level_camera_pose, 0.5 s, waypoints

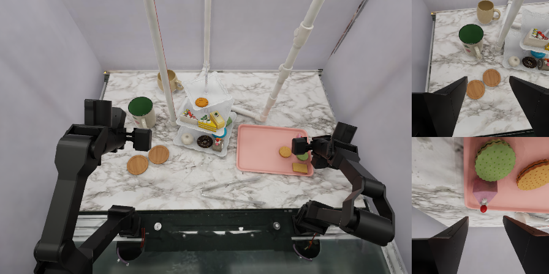R 415 776 427, -7 72 69, -100 0 -10, 51. L -240 593 342, 6 79 61, 100 0 -10, 62. Camera 850, 0 87 49, 100 0 0
R604694357493572569400500490051 L440648336506579561600500490062

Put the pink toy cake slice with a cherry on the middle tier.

R604705358493572569400500490051 L440648336505579561600501490062
